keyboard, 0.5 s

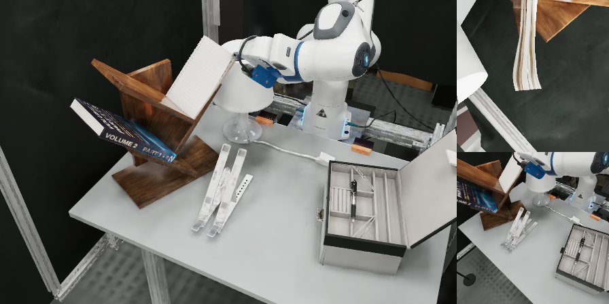R 48 562 969, -80 33 51, -57 -68 -46, 79. Camera 919, 0 66 75, 100 0 0

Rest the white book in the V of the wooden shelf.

esc
